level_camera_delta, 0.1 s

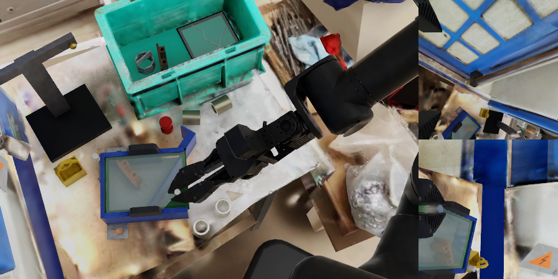R -59 926 235, -79 50 -35, -41 0 91, 11. L -174 492 -144, -45 82 36, 62 -1 79, 108. Camera 1032, 0 94 35, 100 0 0

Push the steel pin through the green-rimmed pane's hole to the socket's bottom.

R500503500500500500489
